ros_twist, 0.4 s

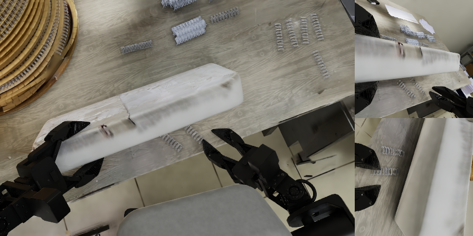R 329 -41 34, 62 63 -47, 72 -70 0, 28. L 302 209 149, 65 -54 -53, -74 -29 -61, 72. Camera 143 4 869, 27 4 -96, 1 -100 -4

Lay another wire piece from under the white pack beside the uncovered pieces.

right_twist: {linear: {x: -0.002, y: 0.003, z: 0.001}, angular: {x: 0.00, y: 0.00, z: 0.01}}
right_gripper: {position: 0.028}
left_twist: {linear: {x: 0.000, y: 0.000, z: 0.000}, angular: {x: 0.00, y: 0.00, z: 0.00}}
left_gripper: {position: 0.045}
